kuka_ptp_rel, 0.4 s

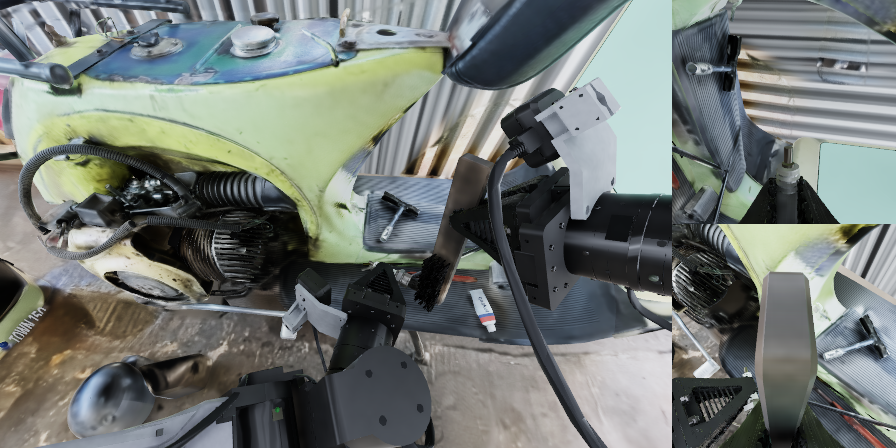R joints 41 63 82 -55 1 2, 235 -107 348, 62 52 -59, 63 -78 -2, 11. L joints -74 89 50 22 -55 -105, 244 -46 221, 93 -32 -18, 18 -5 98, 11. Camera 70 16 553, 61 1 -79, 1 -100 0

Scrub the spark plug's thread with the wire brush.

R: PTP_REL {A1 0.25, A2 -0.05, A3 -0.11, A4 -0.08, A5 0.34, A6 0.31}
R: GRIP(0.0)
L: PTP_REL {A1 0.01, A2 0.01, A3 0.19, A4 -0.34, A5 -0.25, A6 -0.33}
L: GRIP(0.0)
